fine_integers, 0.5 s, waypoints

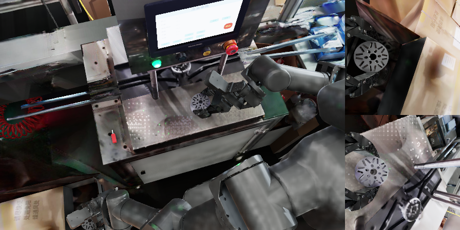R 394 121 450, 43 43 -79, 71 -71 0, 74. L 178 710 197, -10 52 -85, 98 19 1, 75. Camera 28 394 1423, 35 -15 -93, -40 -92 0
39422,12131,45015,-25481,-10567,-8718,7429,17818,70953,19671,-17012,-20642,-4905,7514

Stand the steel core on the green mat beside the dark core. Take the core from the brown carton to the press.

39858,9059,47915,-25518,-10332,-8945,6028,18280,71959,25019,-17000,-20430,-5061,5973
